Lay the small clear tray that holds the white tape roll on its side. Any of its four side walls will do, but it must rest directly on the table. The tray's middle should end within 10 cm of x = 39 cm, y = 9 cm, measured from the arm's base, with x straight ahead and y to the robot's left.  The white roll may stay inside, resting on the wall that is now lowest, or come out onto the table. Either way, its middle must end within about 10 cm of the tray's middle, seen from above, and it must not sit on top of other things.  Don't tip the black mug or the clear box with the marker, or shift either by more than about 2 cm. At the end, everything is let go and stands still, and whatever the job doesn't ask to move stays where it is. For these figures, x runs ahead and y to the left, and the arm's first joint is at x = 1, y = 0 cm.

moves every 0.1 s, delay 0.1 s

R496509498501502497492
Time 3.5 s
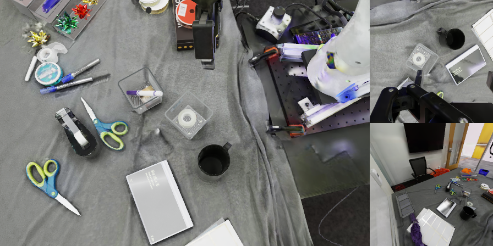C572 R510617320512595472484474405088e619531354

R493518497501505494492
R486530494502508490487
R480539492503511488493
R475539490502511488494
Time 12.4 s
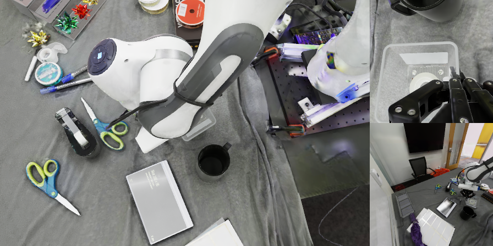C572 R494692308533594494414528458003e556547330

R494492508524515507497
R494493508524515507497
R493493509524515507497
R492495509525515508497
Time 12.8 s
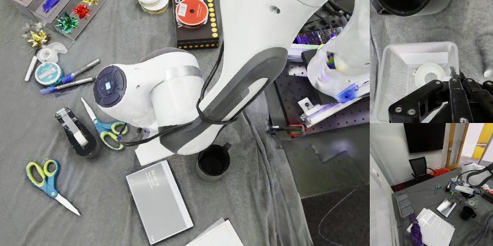C572 R493691309528595511407530476003e559547325

R491498510525515507497
R491500511526515507497
R490502512526515506497
R488502512527515506497
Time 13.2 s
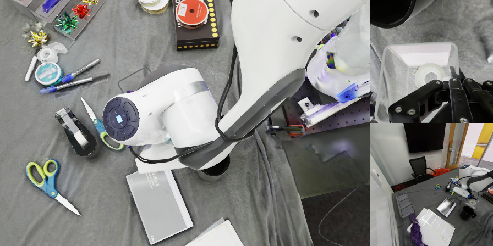C572 R494692310523593527403525495003e561548320

R486502512527516506497
R485503512528515507497
R485504512528515507497
R485505512529515508497
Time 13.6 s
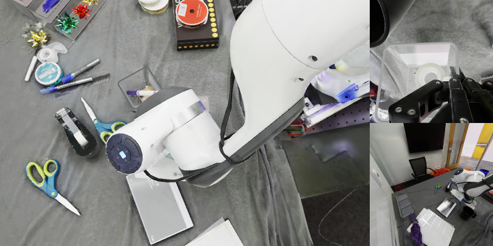C572 R494694312523587543403519513003e560553313

R485506512529515508497
R484509511524512506497
R484510509520509505497
R485509508515506504497
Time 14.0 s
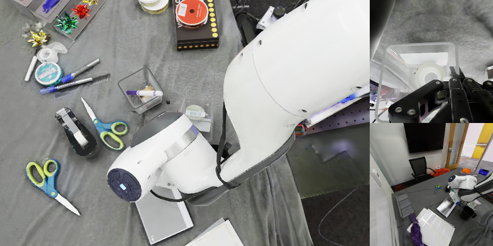C572 R494698314524578557405509528003e558561304

R486506507513505503497
R488502506511504502497
R489500505509503502497
R490500504508502502497
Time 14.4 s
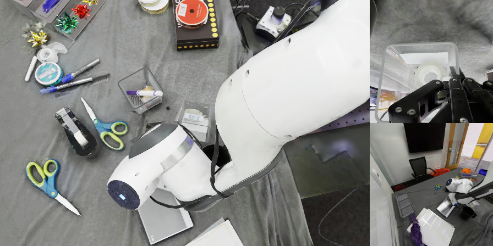C572 R493702315525574562406505532003e556567300

R490501503507502501497
R490502503506502501497
R490502504506501501497
R491502504505501501497e496513493
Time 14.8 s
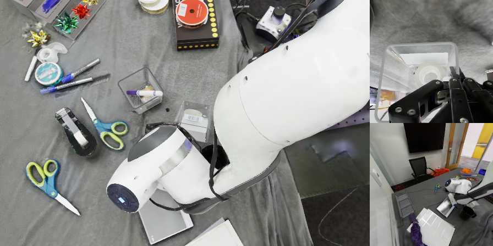C572 R492703315525573563406504533003e555568299

R491501504505501501497
R492501504505502501497
R492501502504502501497
R493501502504502501497
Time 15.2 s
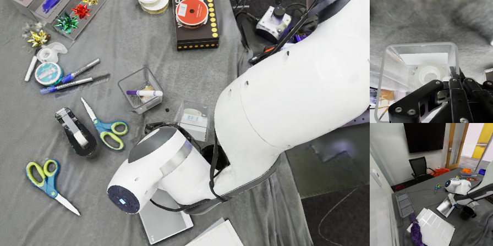C572 R492703315525572565405503533003e555569298

R493501501503502501497
R495501500
R496501499
R498501499
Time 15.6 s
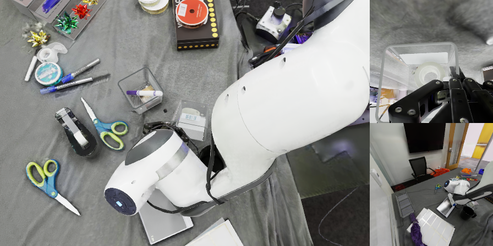C572 R490703316525571566406502534003e555571298

R498501499
hold
hold
R500501500499500500525
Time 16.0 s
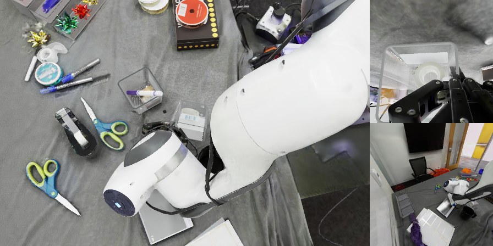C572 R490703316525570567406501534003e555571297

R500501500499500500525
R500501500499500500523
R500500499499500500513
hold
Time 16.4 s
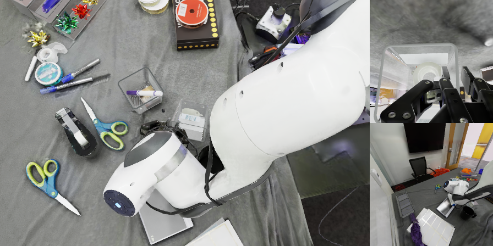C572 R490703316525570567406501534026e554572297

R500498499
R501499499
R502499499
R502498499
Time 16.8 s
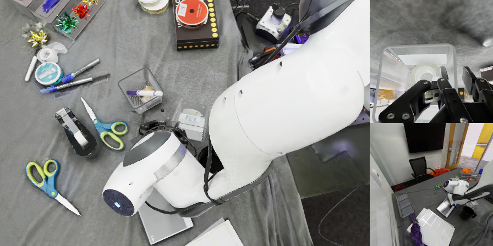C572 R489704316525570567406501534028e554572297

R502498499
R502497499
R502497500
R499491494500500500514
R497485489500500500514
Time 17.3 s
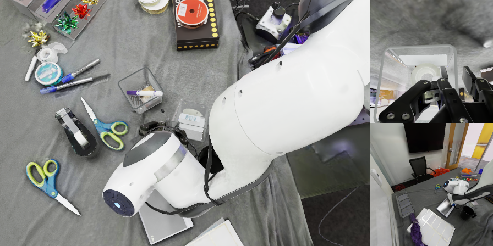C572 R489703315525571566406501534031e554571298

R494472479500500500527
R491460472501500499517
R491449471502501499531
R492443472502500499523
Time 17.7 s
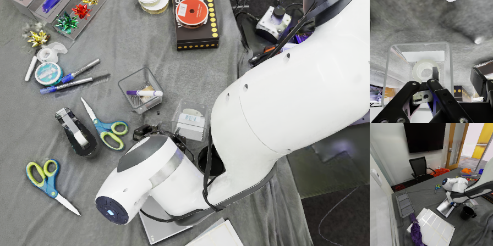C572 R487697310524572565406501534055e555569298

R495444479502500498529
R498446485502499498519
R501462493503499498512
R502477499503498498500
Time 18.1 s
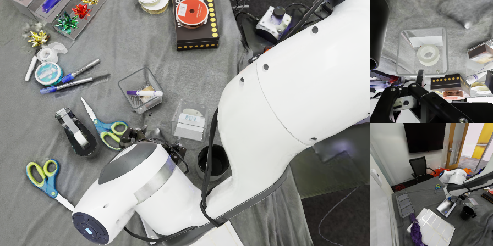C572 R484682302525573563407501536087e557565300

R503489503504497497500
R503496505504497497500
R503497505505497497500
R502497505504497498500
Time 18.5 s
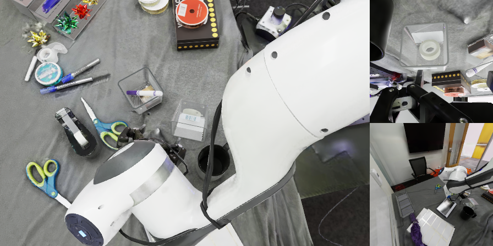C572 R485678302526573563407501537088e558563301

R501498504504497498500
R500500502503498499500
hold
R498501501
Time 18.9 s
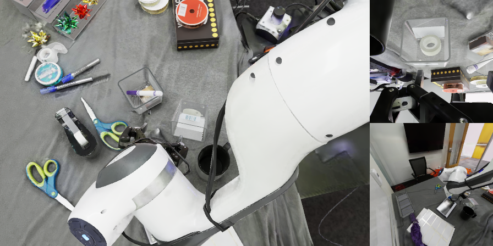C572 R486677302525571565406502535088e559563300

R497500500
R497499500
R498499499
hold
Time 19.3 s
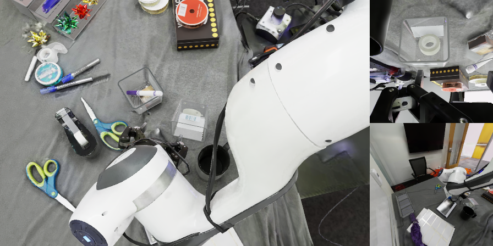C572 R485678303525570566406501534088e559564300

hold
hold
hold
hold
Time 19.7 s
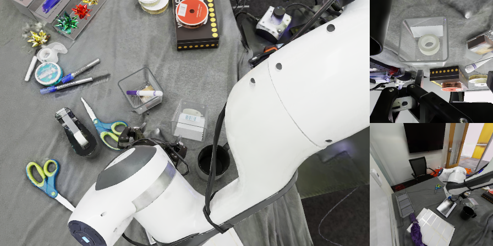C572 R485677303525570566406501534088e559564300

hold
hold
hold
hold
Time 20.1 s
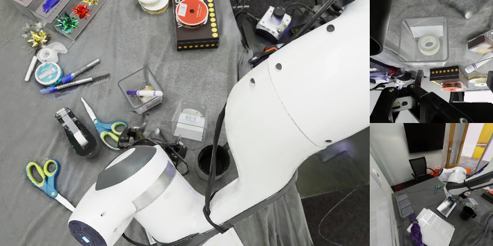C572 R485677303525570566406501534088e559564300

hold
hold
hold
hold
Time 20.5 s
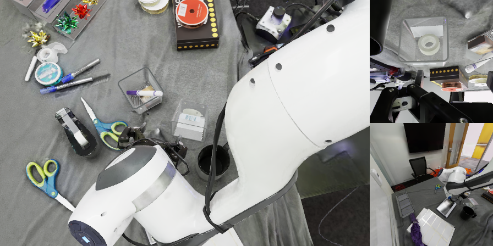C572 R485677303525570566406501534088e559564300

done
